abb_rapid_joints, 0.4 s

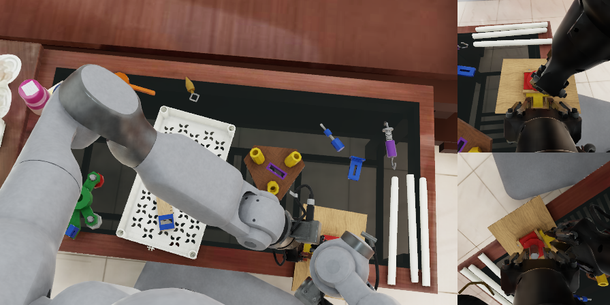R joints -44 47 -36 106 -76 12 -70, 319 -157 54, 24 -5 -97, 25 97 1, 29. L joints 4 -73 87 -88 -68 27 -16, 311 -119 29, 13 -45 -89, -96 -28 0, 31. Camera 120 -5 1193, 26 12 -96, 43 -90 0
T_ROB_R: MoveAbsJ [-43.7,47.4,-35.6,106.1,-75.6,11.6,-70.1], vmax, fine, tool0;
T_ROB_R: g_MoveTo 29.5;
T_ROB_L: MoveAbsJ [4.4,-73.2,86.5,-88.1,-68.4,27.1,-15.7], vmax, fine, tool0;
T_ROB_L: g_MoveTo 31.4;

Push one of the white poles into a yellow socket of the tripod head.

T_ROB_R: MoveAbsJ [-43.7,47.3,-35.7,106.2,-76.2,11.1,-70.6], vmax, fine, tool0;
T_ROB_R: g_MoveTo 33.1;
T_ROB_L: MoveAbsJ [4.4,-73.2,86.6,-87.9,-68.4,27.4,-15.7], vmax, fine, tool0;
T_ROB_L: g_MoveTo 34.3;
